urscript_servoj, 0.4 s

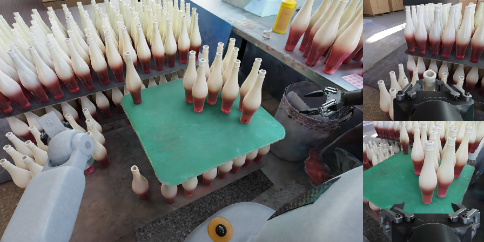R joints -144 49 112 123 58 -30 -47, 304 -444 207, 75 32 -58, 39 -92 0, 102. L joints 2 -36 37 -88 -93 19 -46, 749 360 166, 88 18 -45, 20 -98 0, 28. Camera 107 237 705, 56 -38 -74, -56 -83 0
servoj([-2.5097, 0.8467, 1.9608, 2.1397, 1.0065, -0.5224, -0.8141]) # right
rq_move(0) # right
servoj([0.0289, -0.6293, 0.6430, -1.5358, -1.6220, 0.3271, -0.8036]) # left
rq_move(185) # left

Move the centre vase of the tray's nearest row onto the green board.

servoj([-0.0369, -0.6890, 0.6298, -1.6066, -1.6585, 0.4135, -0.8535]) # left
rq_move(255) # left
